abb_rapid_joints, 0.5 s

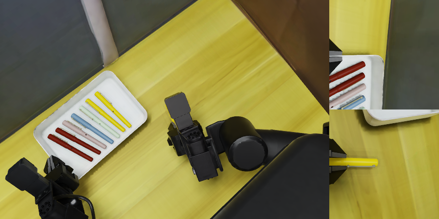R joints 14 -21 40 -121 -62 28 -78, 256 -80 24, 46 -13 -88, -27 -96 0, 12. L joints 19 22 -2 -124 43 50 26, 382 230 53, 69 -6 -73, 3 -99 11, 2. Camera 169 37 857, 17 -14 -98, -63 -77 0
T_ROB_R: MoveAbsJ [14.1,-20.6,40.0,-120.8,-62.2,27.6,-77.8], vmax, fine, tool0;
T_ROB_R: g_MoveTo 12.3;
T_ROB_L: MoveAbsJ [19.2,22.1,-1.8,-124.4,43.0,50.3,25.8], vmax, fine, tool0;
T_ROB_L: g_MoveTo 2.5;

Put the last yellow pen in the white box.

T_ROB_R: MoveAbsJ [10.1,-16.1,36.6,-127.1,-69.1,36.3,-88.1], vmax, fine, tool0;
T_ROB_R: g_MoveTo 0.0;
T_ROB_L: g_MoveTo 0.1;
